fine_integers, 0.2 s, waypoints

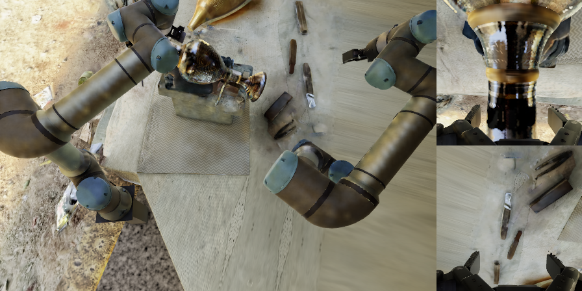R 372 -529 439, 49 0 -87, -1 100 -1, 88. L 499 210 436, 37 32 -87, -91 34 -26, 87. Camera -247 4 1142, 41 -1 -91, -7 -100 -2
37175,-52927,43947,-172,26338,-73,8758,49943,21035,43629,-15680,21186,528,8678

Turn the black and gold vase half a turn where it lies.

37176,-52928,43948,-173,26338,-74,8760,49908,21052,43565,-16349,21563,1892,8736
